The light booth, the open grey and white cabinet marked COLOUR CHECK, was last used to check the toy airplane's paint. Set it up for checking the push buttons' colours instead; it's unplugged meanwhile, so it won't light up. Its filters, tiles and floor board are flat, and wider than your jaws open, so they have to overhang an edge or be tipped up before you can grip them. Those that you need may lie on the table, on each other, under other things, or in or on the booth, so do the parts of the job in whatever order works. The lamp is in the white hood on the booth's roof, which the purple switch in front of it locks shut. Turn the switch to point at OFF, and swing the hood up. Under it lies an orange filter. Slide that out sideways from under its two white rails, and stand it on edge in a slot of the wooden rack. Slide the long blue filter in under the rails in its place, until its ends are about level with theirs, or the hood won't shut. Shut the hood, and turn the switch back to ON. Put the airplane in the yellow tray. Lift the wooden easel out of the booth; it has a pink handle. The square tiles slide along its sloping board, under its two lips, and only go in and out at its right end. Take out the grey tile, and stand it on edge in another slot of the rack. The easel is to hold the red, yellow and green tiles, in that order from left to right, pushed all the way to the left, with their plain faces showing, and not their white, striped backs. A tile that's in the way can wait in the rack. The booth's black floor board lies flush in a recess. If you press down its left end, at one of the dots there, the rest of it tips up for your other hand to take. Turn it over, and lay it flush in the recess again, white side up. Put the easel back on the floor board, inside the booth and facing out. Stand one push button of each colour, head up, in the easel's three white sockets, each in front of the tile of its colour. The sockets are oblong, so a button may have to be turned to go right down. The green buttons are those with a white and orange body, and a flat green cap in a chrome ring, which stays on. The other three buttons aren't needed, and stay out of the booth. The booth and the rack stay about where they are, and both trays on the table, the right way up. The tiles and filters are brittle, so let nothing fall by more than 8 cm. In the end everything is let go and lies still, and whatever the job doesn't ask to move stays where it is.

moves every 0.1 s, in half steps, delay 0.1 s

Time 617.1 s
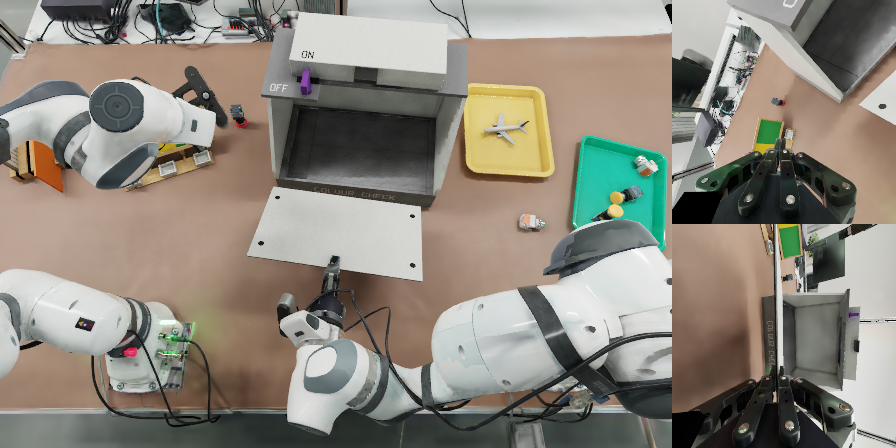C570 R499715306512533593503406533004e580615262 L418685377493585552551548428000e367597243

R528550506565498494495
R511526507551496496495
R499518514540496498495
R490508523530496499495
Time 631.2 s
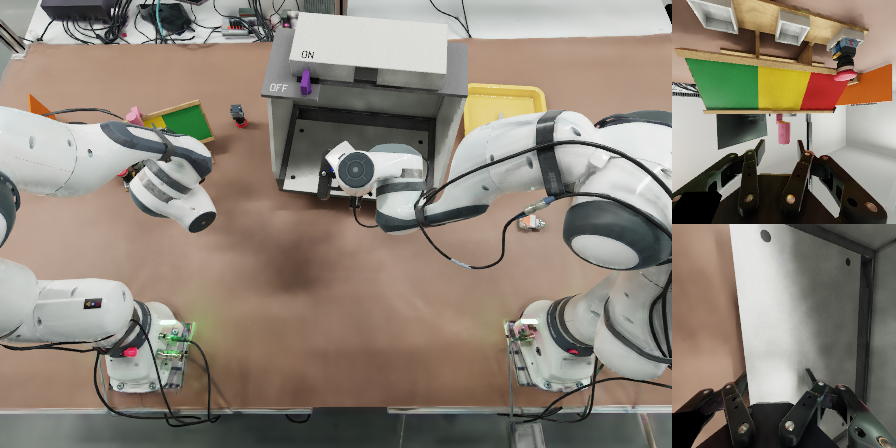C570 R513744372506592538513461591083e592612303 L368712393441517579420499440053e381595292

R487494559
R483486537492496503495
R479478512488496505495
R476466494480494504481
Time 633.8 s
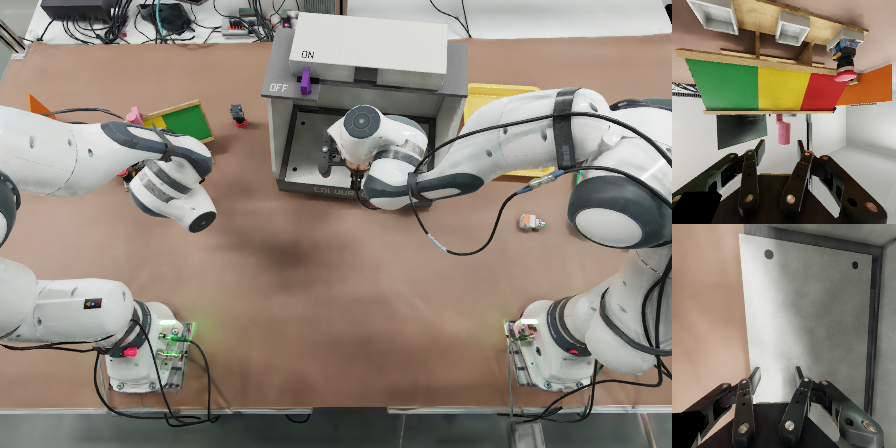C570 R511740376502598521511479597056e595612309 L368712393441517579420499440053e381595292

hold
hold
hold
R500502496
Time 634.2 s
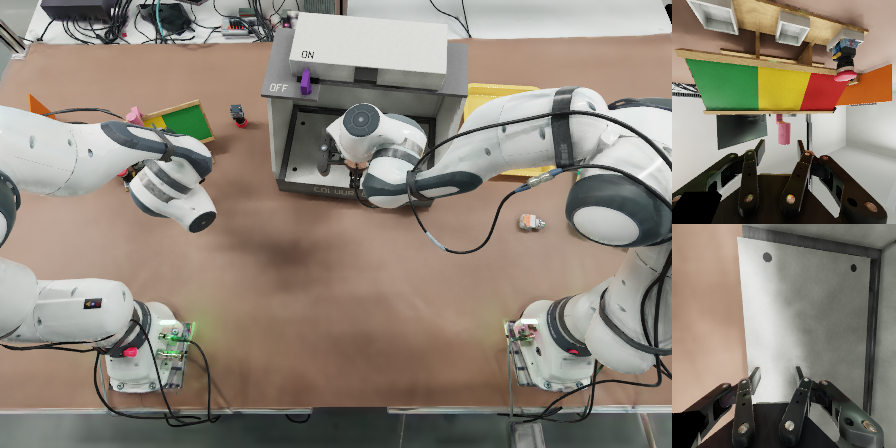C570 R510740377502598521511479597056e595613310 L368712393440517578420499440053e381595292

R500502496
R500502496
R500502496
R500502496
R500502496
R500502496
R500486498
R500472500
R499468486
R500464476
R503468462
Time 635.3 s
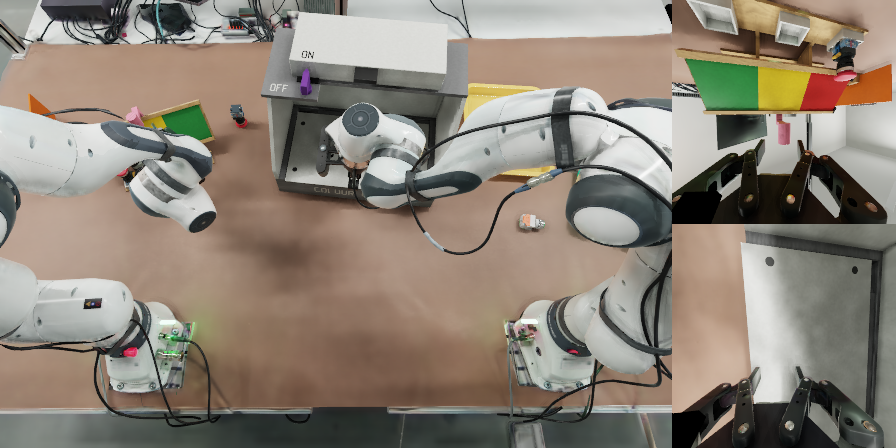C570 R508740374501598520511480597056e595613309 L368712393440517578420499440053e381595292

R508468455
R514478459
R521486466502504496500
R526494480504506496500
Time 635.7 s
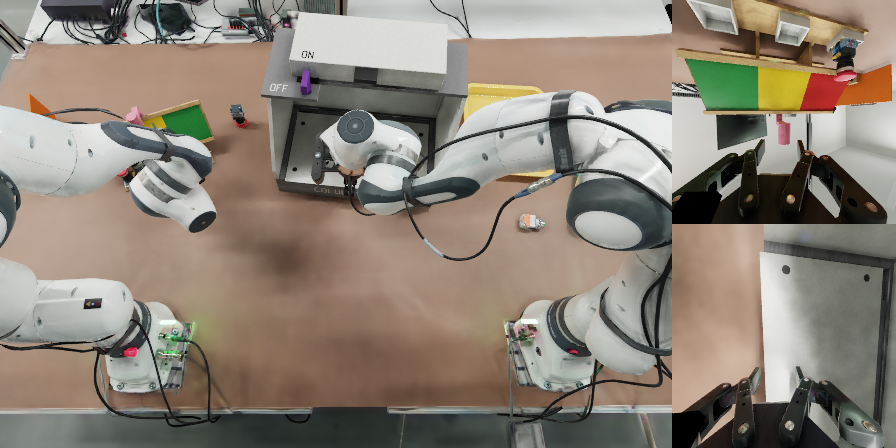C570 R506741369501598519510481598056e594613308 L368712393440517578420499440053e381595292

R527496492504506496500
R524496500506504499500
R521492510506504499500
R518490518506504499500
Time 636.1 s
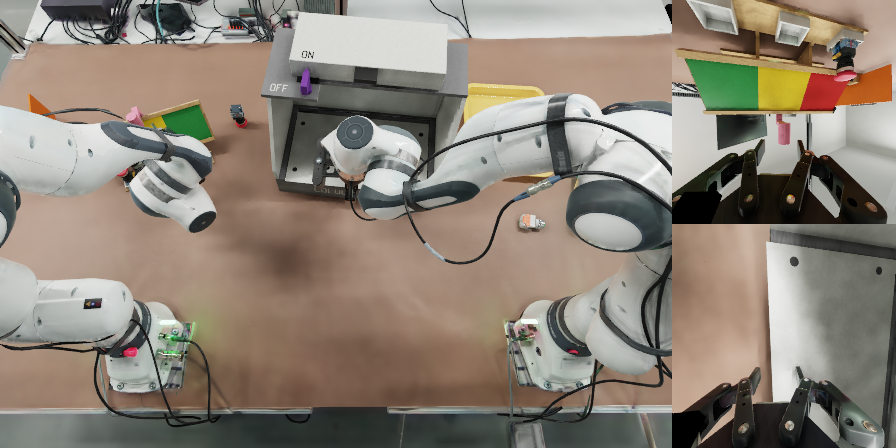C570 R508742368502598518510482598056e594613308 L368712393440517578420499440053e381595292

R516488522506504499500
R516486526506504501500
R513484529506502501500
R512484527506502501500
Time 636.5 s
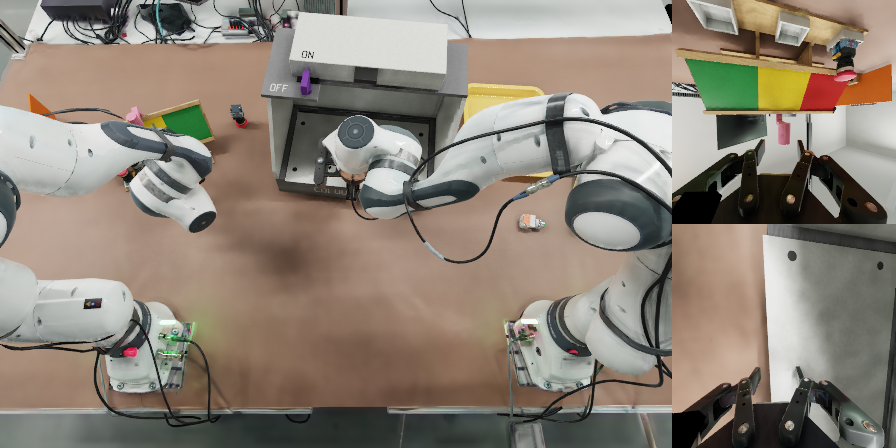C570 R509743369502598518511482598056e594613309 L368712393440517578420499440053e381595292

R510484523506502501500
R506484521506500501500
R504484518506500501500
R505484516506500501500
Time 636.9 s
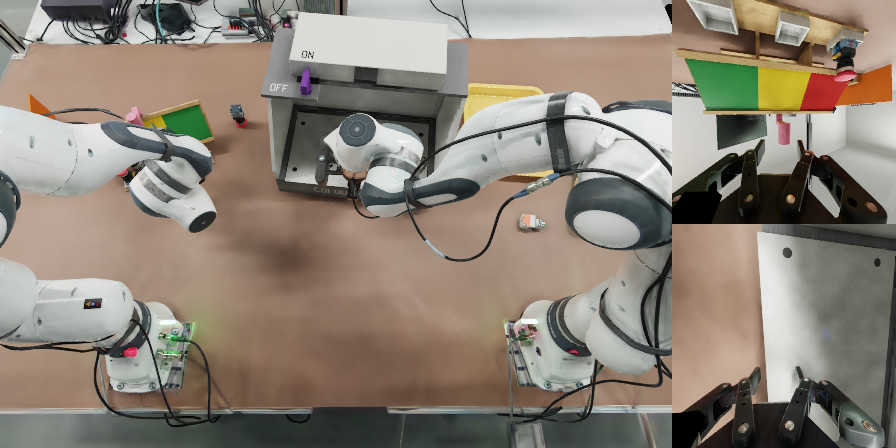C570 R509743370502598518512482598056e594613309 L368712393440517578420499440053e381595292

R505484516506500501500
R505484516506500501500
R505486510
R505488507
R506490501
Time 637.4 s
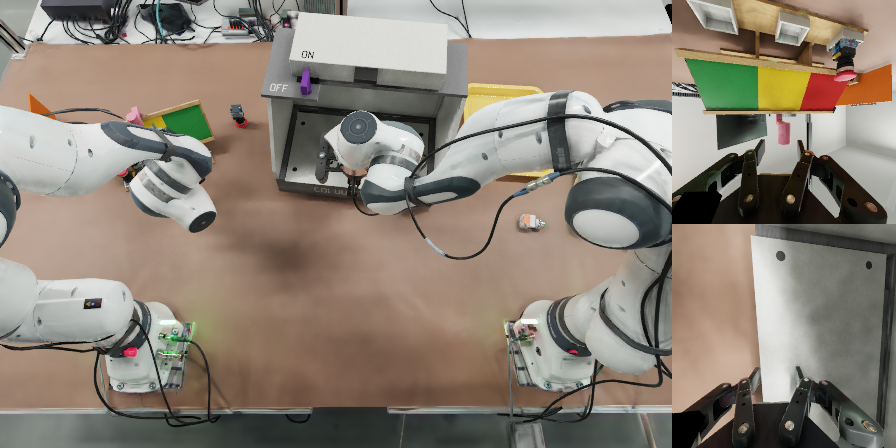C570 R509742372502598519512481597056e594613309 L368712393440517578420499440053e381595292

R506490499
R506492499
R506494497
R507496495
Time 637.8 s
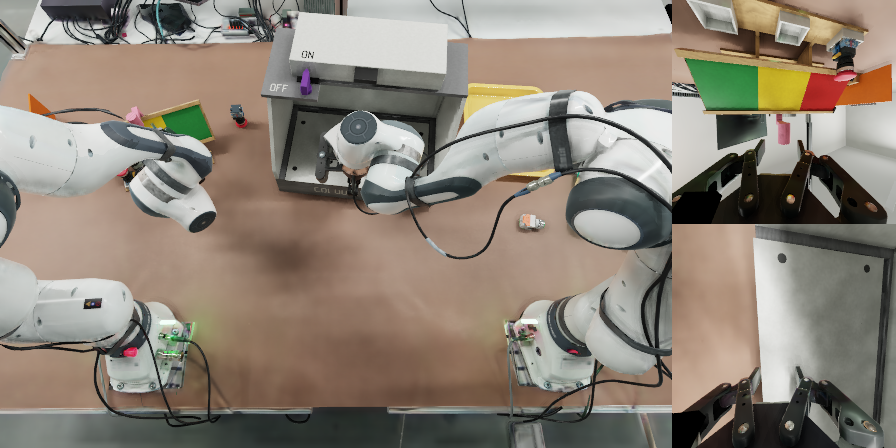C570 R509741373502598520511479597056e595612309 L368712393440517578420499440053e381595292

R507500495
R507502495
R507502495
R505502494
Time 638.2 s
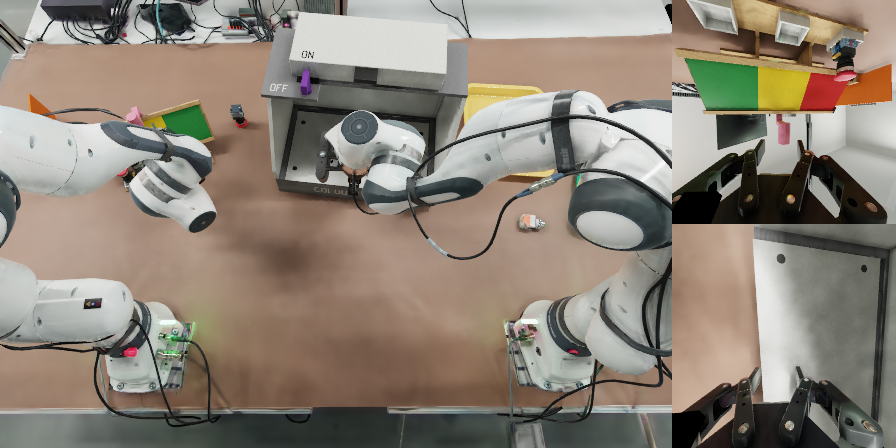C570 R510741372502598521512479597056e595612308 L368712393440517578420499440053e381595292

R500502496
hold
hold
hold
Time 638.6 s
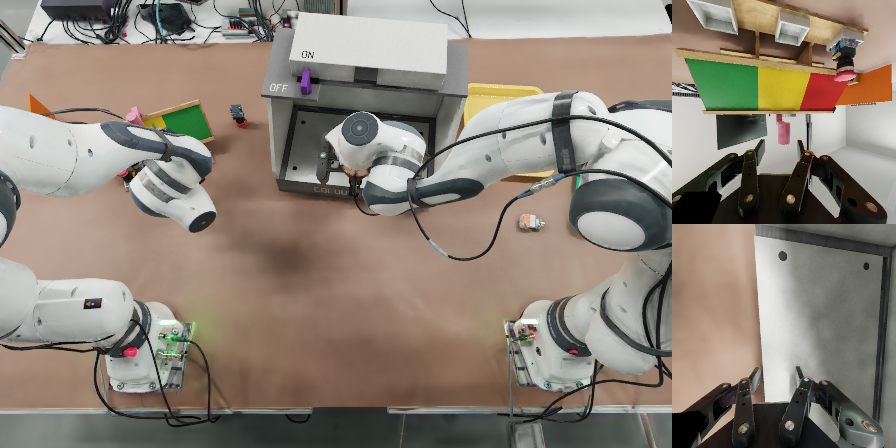C570 R510741372502598521512479597056e595612308 L368712393440517578420499440053e381595292

hold
R500500502500500500460
R500500502500500500460
R500500502500500500460
R500500502500500500476
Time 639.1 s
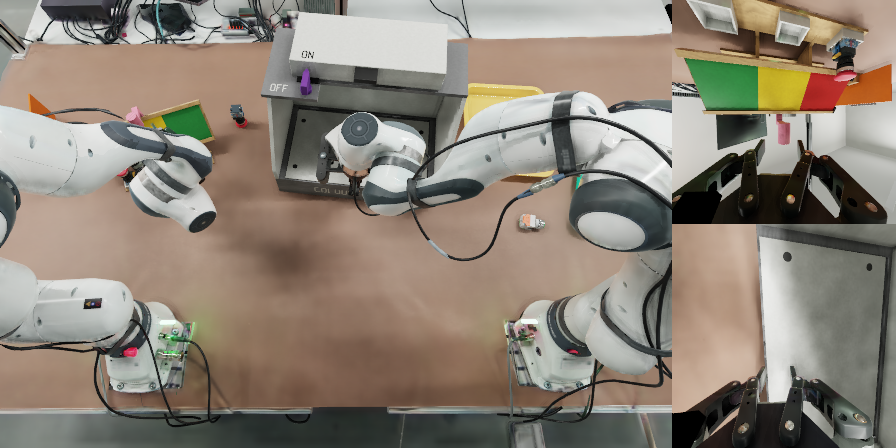C570 R510740371502598521512479597019e595612308 L368712393440517578420499440053e381595292

R502498500500500500491
hold
hold
hold
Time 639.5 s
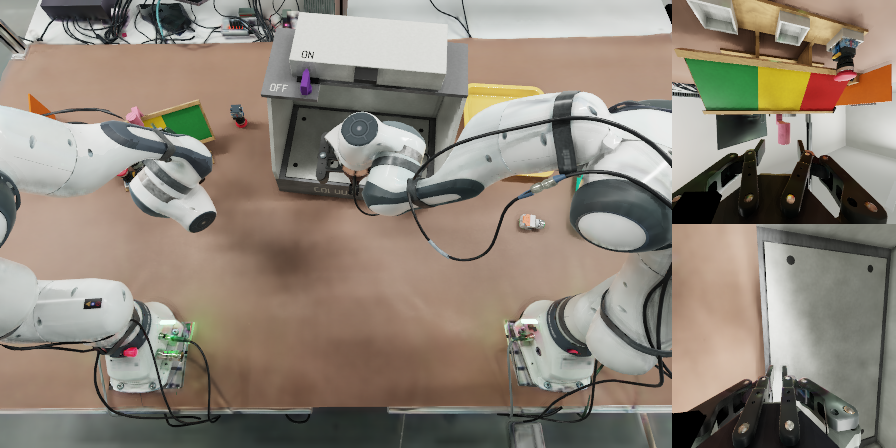C570 R510740371502598521512479597014e595611307 L368712393440517578420499440053e381595292

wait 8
R500486498
R500470498
R499466486500500500532
R499468472498500498532
R499490470498500498540
R498510474498500498528
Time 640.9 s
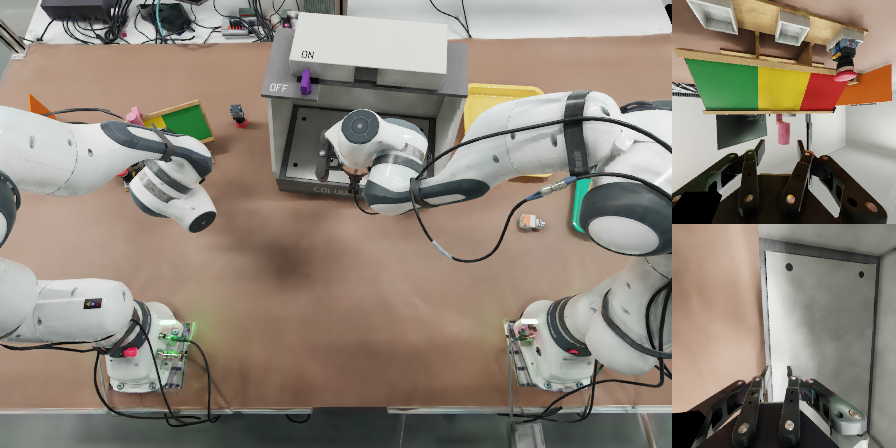C570 R510735370502598522511478597041e597610306 L368712393440517578420499440053e381595292

R499526484498502500515
R501532494
R496532502
R491526513
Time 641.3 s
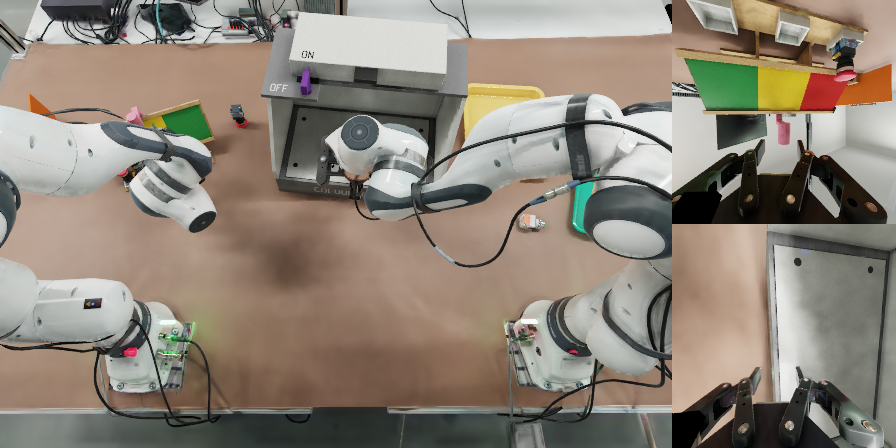C570 R511738367503598521511479597056e597609305 L368712393440517578420499440053e381595292

R490524521
R488520523
R488520527
R485518529
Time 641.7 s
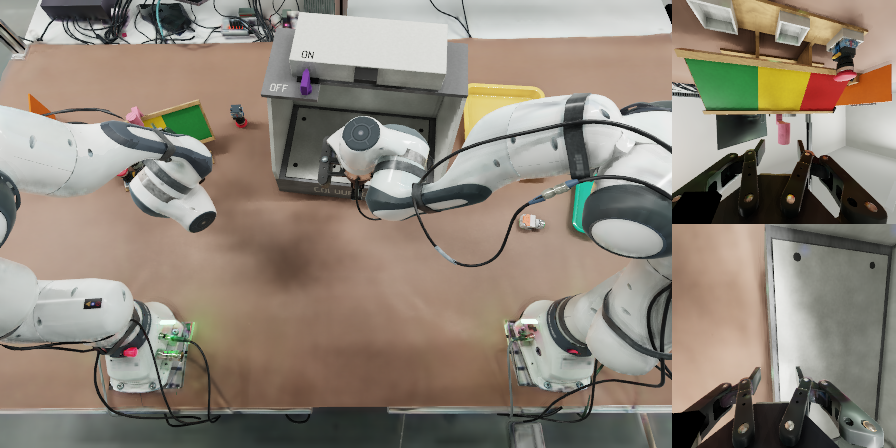C570 R512738368504598521512479597056e597609305 L368712393440517578420499440053e381595292

R484518527
R482516524
R480516522
R480516520
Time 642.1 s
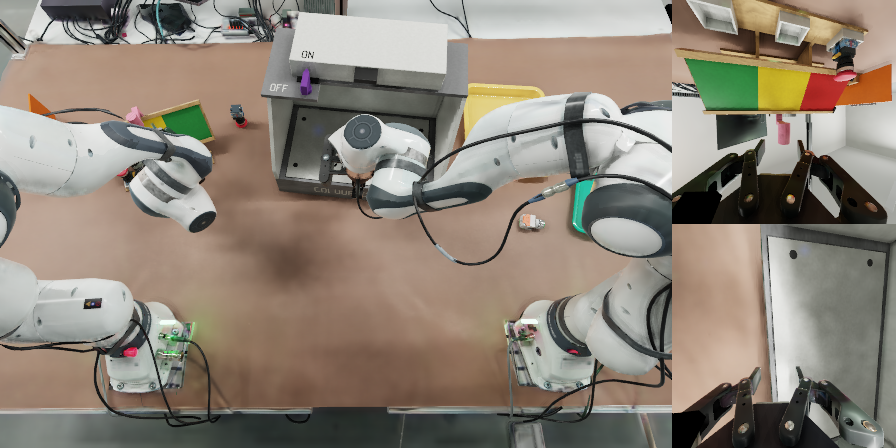C570 R512738369503598521513479597056e597610306 L368712393440517578420499440053e381595292

R480516520
R480516520
R482516518
R485514515
R491508507
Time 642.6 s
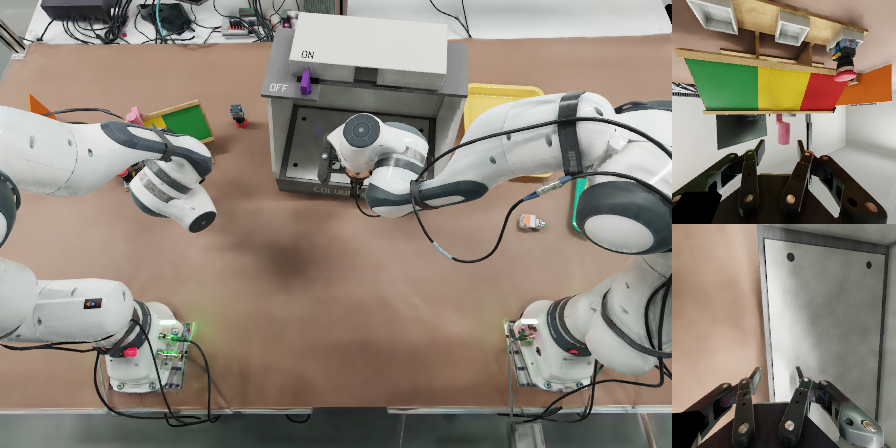C570 R511740371502598521513479597056e596611307 L368712393440517578420499440053e381595292

R496502502
R500496498
R502492496
R502494496
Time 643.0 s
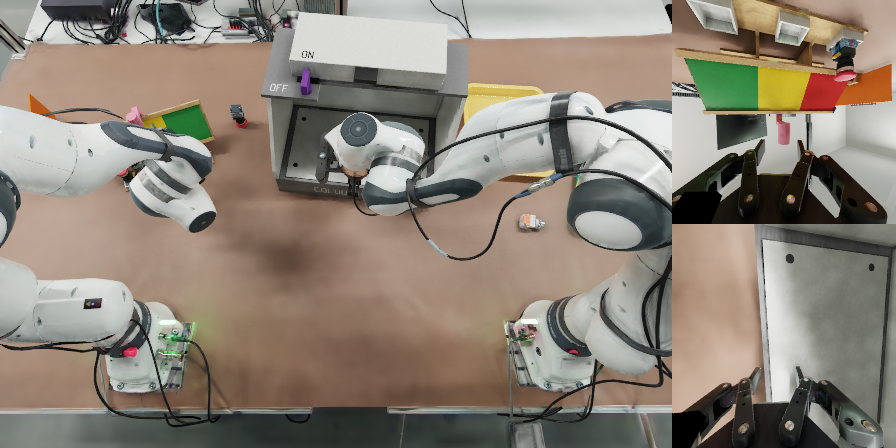C570 R510741372502598521512479597056e595612308 L368712393440517578420499440053e381595292

R505494494
R505494494
R505494494
R505494494
R505494494
R505494494
R505496494
R507498495
R507500495
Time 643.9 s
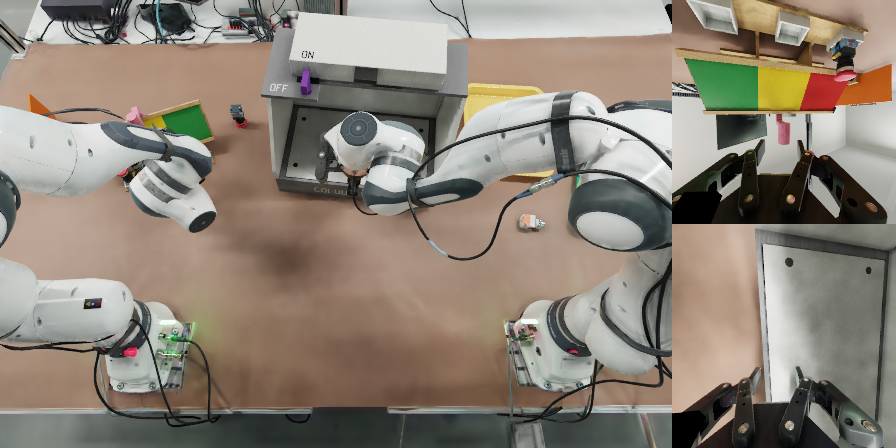C570 R509740372502598521512479597056e595612308 L368712393440517578420499440053e381595292

R507502495
R504502496
hold
R502504500
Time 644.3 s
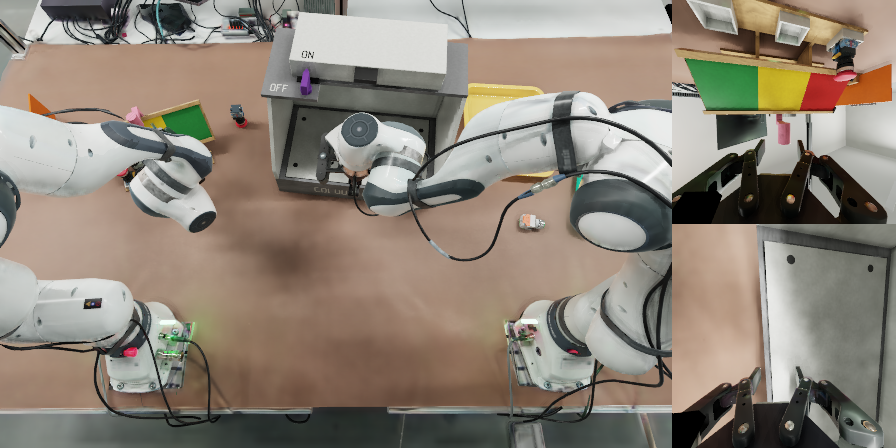C570 R510741371502598521512479597056e595612308 L368712393440517578420499440053e381595292

R500506500
R500506500
R500506502
R498504502
R498504504
R498504504
R498504504
R498504504
R498504504
R498504504
R498504504
R498504504
R498504504
R496504504
R496504502500500500460
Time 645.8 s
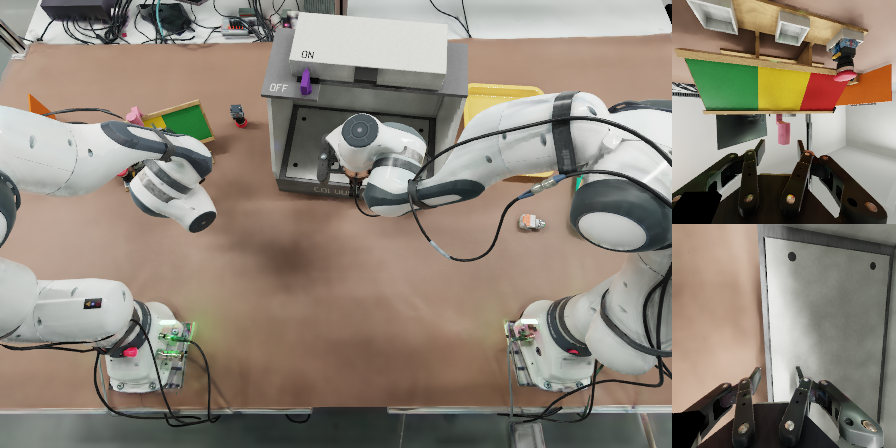C570 R511741371503598521512479597056e595612308 L368712393440517578420499440053e381595292

R496502502500500500460
R496502502500500500460
R495500506500500500475
R503494516502502500492
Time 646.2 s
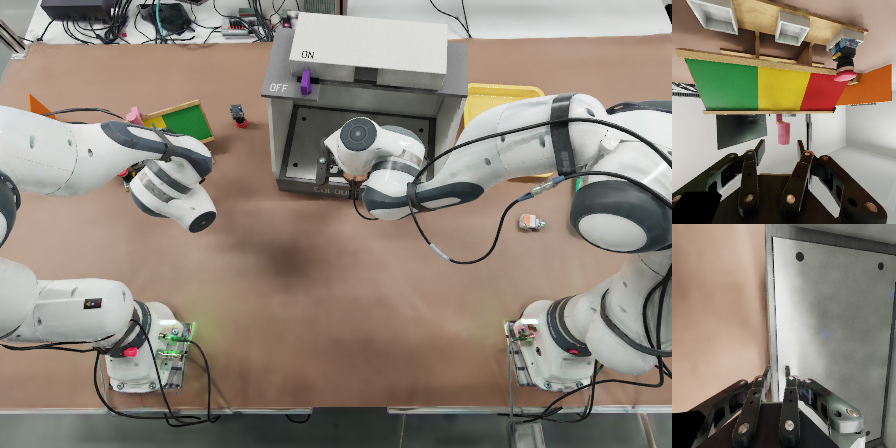C570 R509742368503598520510480597014e595612308 L368712393440517578420499440053e381595292

R508490521
R508492521
R508492521
R508492521
R508492521
R508492521
R508492521
R508492521
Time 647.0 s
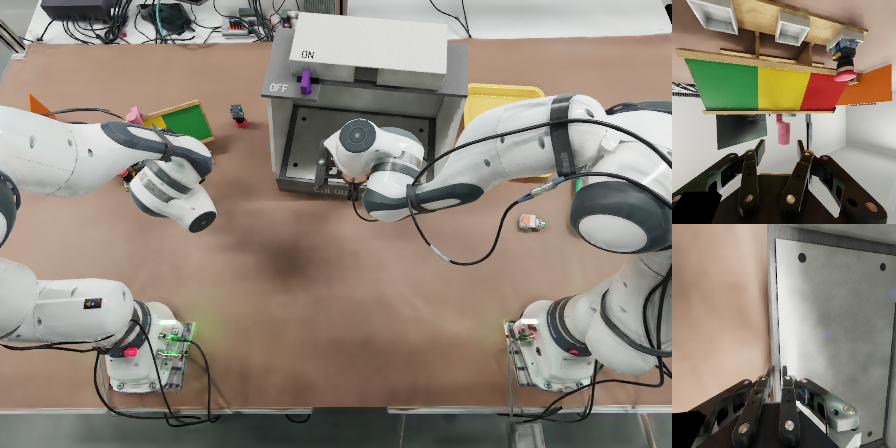C570 R509742368502598520511480597014e595612307 L368712393440517578420499440053e381595292

R508492521
R508492521
R508492521
R508492521
R508492521
R508492521
R508492521
R508492521
R508492521
R508492521
R508492521
R508492521
R507480511
R506470503
R505458494502500500526
R505446488502500500526
R505456488502500500540
R507476485500500498527
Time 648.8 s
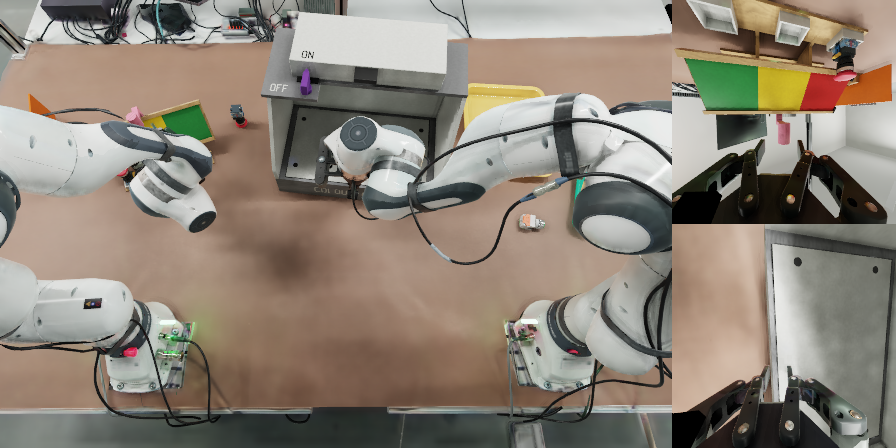C570 R509738370501598522512478597047e596611307 L368712393440517578420499440053e381595292

R510502481498500496515
R512516481
R510518481
R505516486
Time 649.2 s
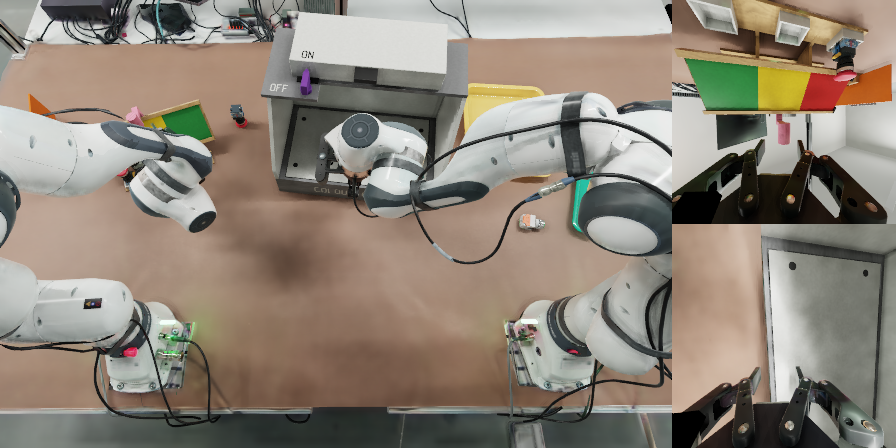C570 R510738370502598522512478597056e596610306 L368712393440517578420499440053e381595292

R503512492
R501510492
R498506496
R496506498
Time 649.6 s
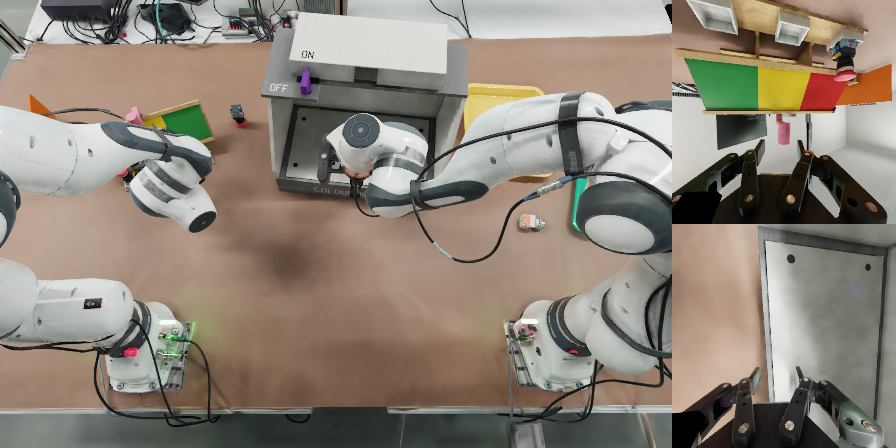C570 R511739371503598522513478597056e596610307 L368712393440517578420499440053e381595292

R494504495
R493504493
R489504491
R489504489
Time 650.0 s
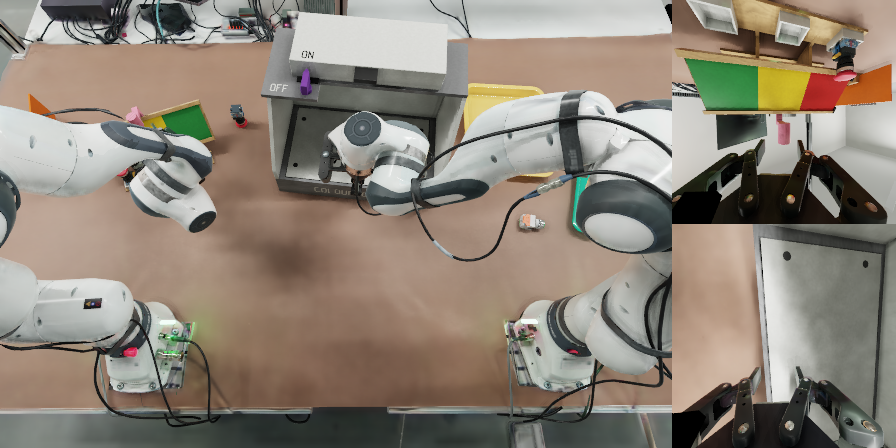C570 R512739371503598522513478597056e596611307 L368712393440517578420499440053e381595292

R487504489
R487504489
R489504489
R493502491
R496500496
hold
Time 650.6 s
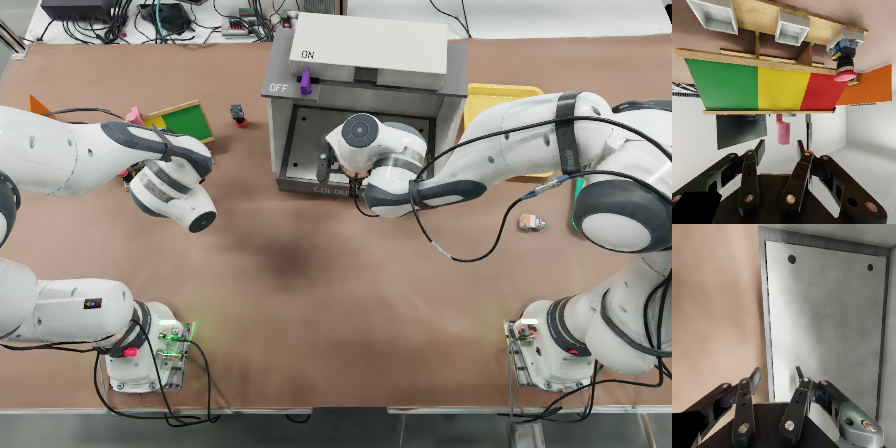C570 R510740371502598521512479597056e596611307 L368712393440517578420499440053e381595292

hold
R504498498
R502500498
hold
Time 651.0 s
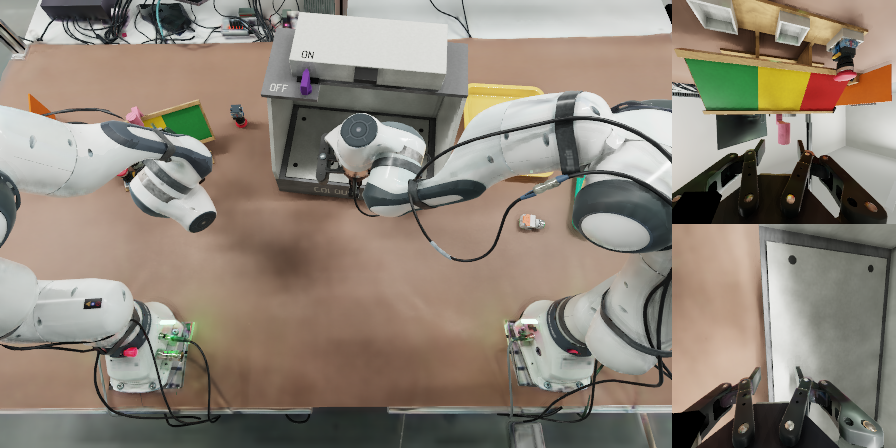C570 R510740371503598521511479597056e595611307 L368712393440517578420499440053e381595292

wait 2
R503484494
R503470492
R502464482
R503458470
R502466454
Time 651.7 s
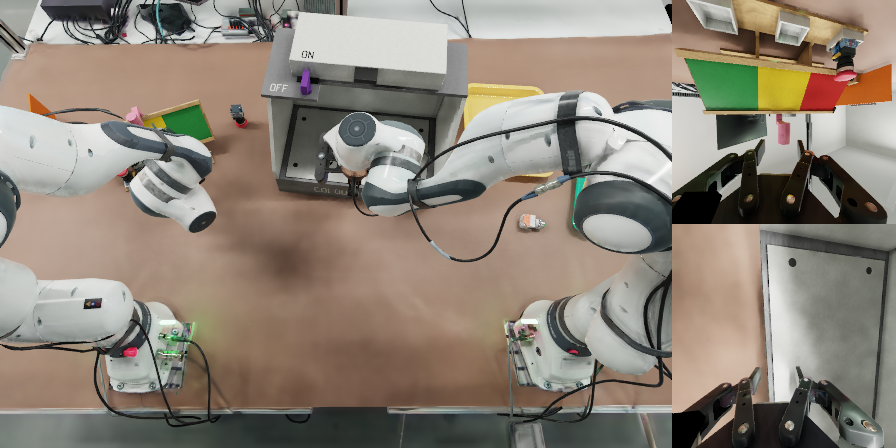C570 R509737369503598521511479597056e596610306 L368712393440517578420499440053e381595292

R503476444
R507494448
R514510455
R519520472500506502500
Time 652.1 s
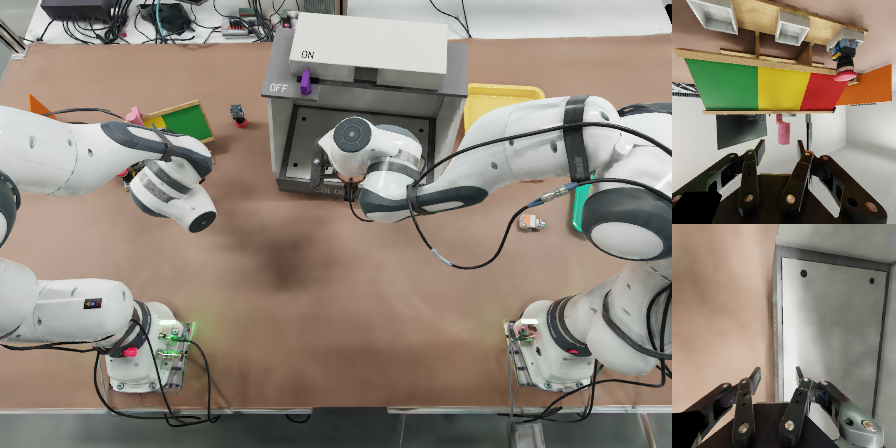C570 R507736364503598521509479597056e596610305 L368712393440517578420499440053e381595292

R520526484500506504500
R516526497502506504500
R511526507502506504500
R510520519502506504500
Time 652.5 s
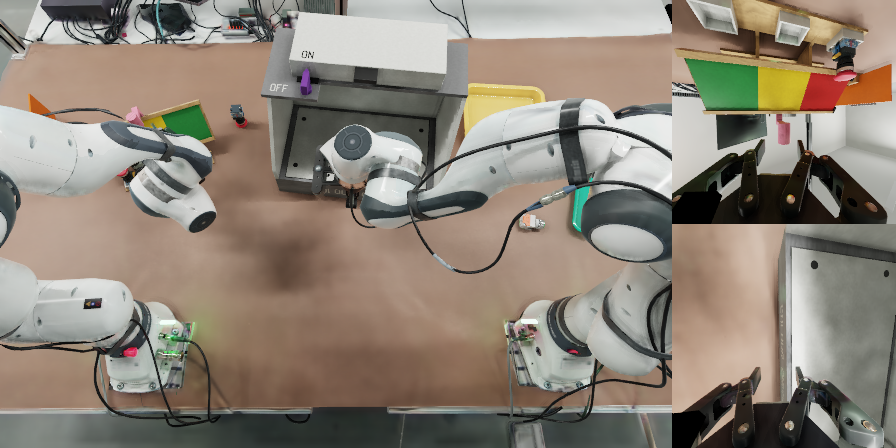C570 R509740362504598520509480598056e595610305 L368712393440517578420499440053e381595292

R507514529504504504500
R506508525503504506500
R501504528503502506500
R501502528504502504500
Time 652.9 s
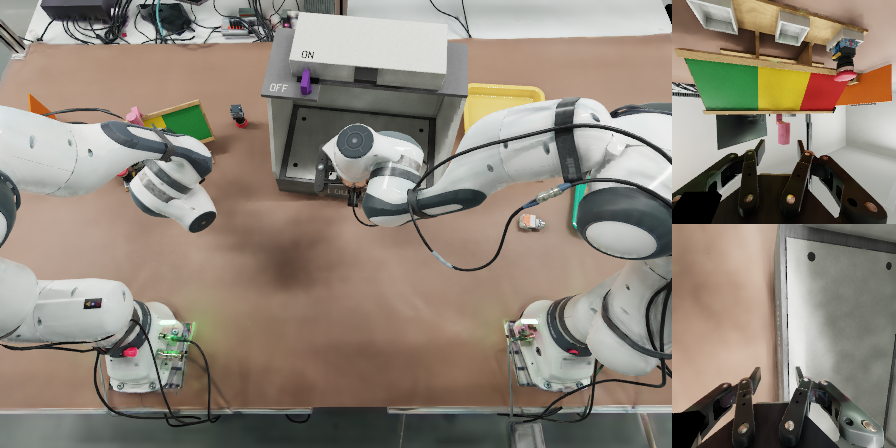C570 R510741364504598520511480597056e595610305 L368712393440517578420499440053e381595292

R501504528
R499504530
R501504532
R501504534
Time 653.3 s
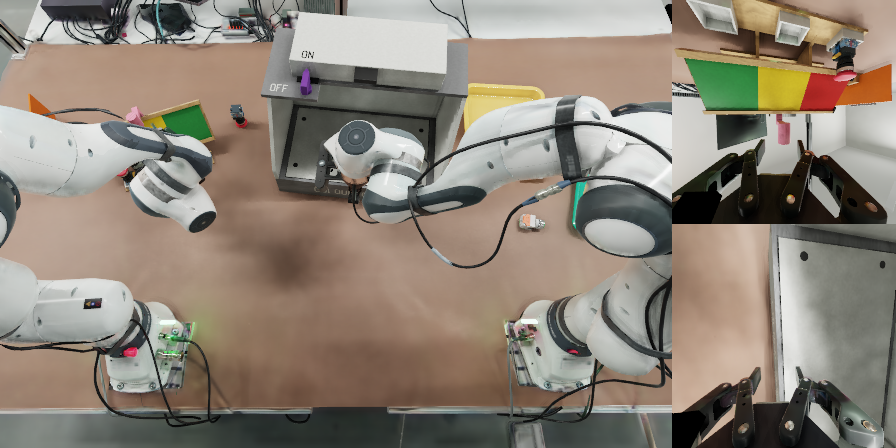C570 R510741367504598520512480597056e595611306 L368712393440517578420499440053e381595292

R501504530
R500504522
R499504516
R499504512
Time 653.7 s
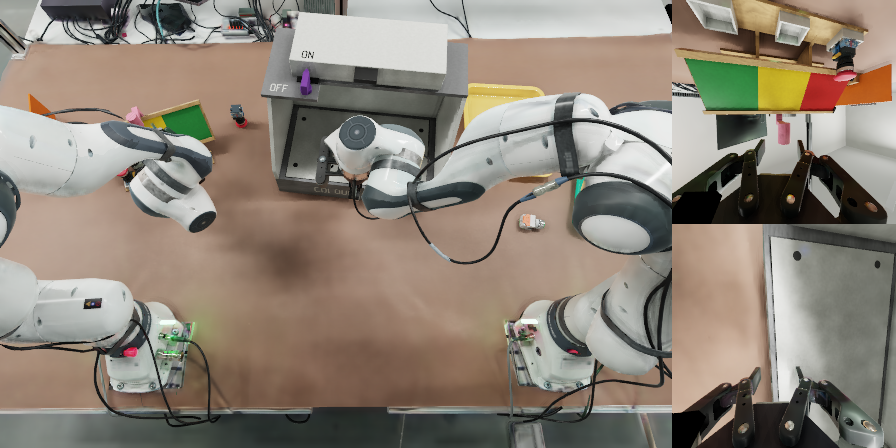C570 R510741369504598520512480597056e595611307 L368712393440517578420499440053e381595292

R499504512
R499504512
R499504512
R499504510
R499502506
hold
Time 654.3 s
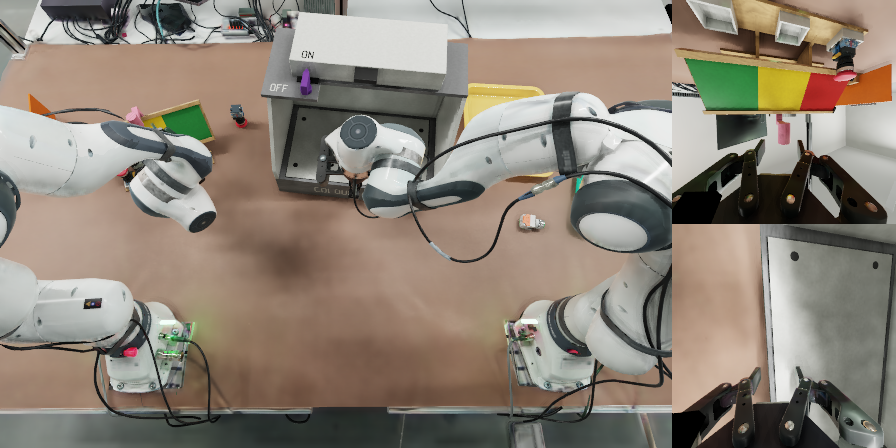C570 R510741370503598521512479597056e595612308 L368712393440517578420499440053e381595292

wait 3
R502498498
R502496498
R502496498
R502496498
R502496498
R502496498
R502496498
R502496498
R502496498
R502496498
R502496498
R502496498
hold
hold
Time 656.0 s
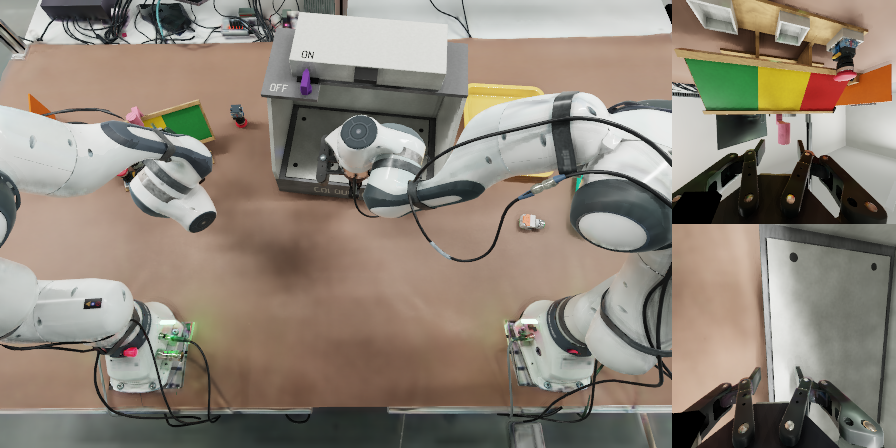C570 R510741371503598521511479597056e595612308 L368712393440517578420499440053e381595292

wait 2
R502502496
R502502496
R502502496498500500460
R502502496498500500460
